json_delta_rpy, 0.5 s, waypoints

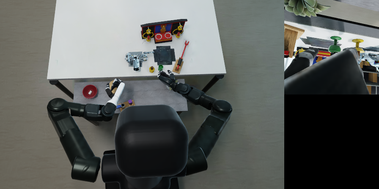R 539 -183 45, 82 6 -57, -15 98 -12, 49, tips -29 49 208, -22 112 202, -28 70 135, -50 80 129, -71 91 124. L 448 136 141, 82 30 -49, 29 -95 -11, 34, tips 11 56 214, 6 110 210, 19 64 148, 41 72 143, 64 83 142. Camera 33 -11 1188, 30 -2 -95, -6 -100 0

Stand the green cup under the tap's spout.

{"right": {"position": {"x": 8.2, "y": 9.9, "z": 3.2}, "rotation": {"roll": 0.3, "pitch": 0.4, "yaw": 1.6}, "thumb": {"thumb_x": -0.1, "thumb_y": 0.5, "thumb_z": 0.0}, "index": {"index_x": -0.1, "index_y": -0.3, "index_z": 0.0}}, "left": {"grip": 0.39, "thumb": {"thumb_x": 0.1, "thumb_y": 0.3, "thumb_z": 0.0}, "index": {"index_x": 0.1, "index_y": -0.3, "index_z": 0.0}}}
